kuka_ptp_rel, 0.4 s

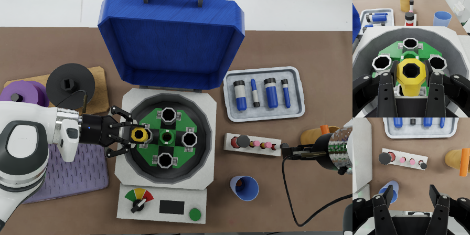R joints 55 -25 -38 -122 -16 101 20, 448 -319 272, 0 0 -100, 7 -100 0, 67. L joints -25 -1 9 -126 -68 113 118, 496 99 208, -6 -87 -50, -100 6 1, 43. Camera 444 9 851, 16 -2 -99, 0 -100 2

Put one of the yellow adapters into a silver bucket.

R: GRIP(66.3)
L: PTP_REL {A1 -0.72, A2 0.08, A3 0.70, A4 -0.03, A5 -0.16, A6 0.08, A7 0.21}
L: GRIP(2.8)
